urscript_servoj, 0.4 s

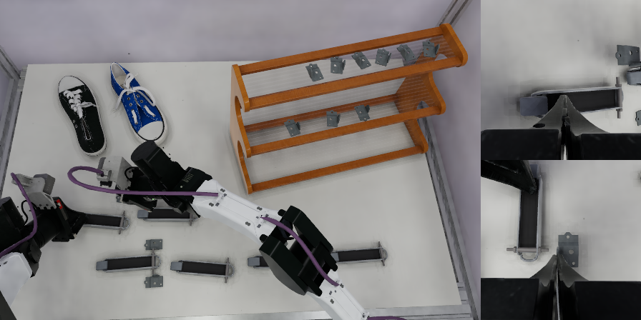R joints 51 138 112 -14 -26 -19, 339 218 64, 9 81 -58, 99 -13 -3, 2. L joints 23 84 30 6 40 5, 313 326 34, 72 -39 -57, -14 -89 43, 0. Camera 7 2 1003, 41 -5 -91, -4 -100 4
servoj([0.8902, 2.4124, 1.9592, -0.2413, -0.4514, -0.3232]) # right
rq_move(249) # right
servoj([0.4092, 1.4746, 0.5228, 0.1016, 0.6961, 0.0934]) # left
rq_move(255) # left

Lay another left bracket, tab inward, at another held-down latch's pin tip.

servoj([0.8876, 2.4392, 1.8956, -0.1400, -0.4500, -0.3141]) # right
rq_move(255) # right
servoj([0.4047, 1.4839, 0.5173, 0.0759, 0.6743, 0.0941]) # left
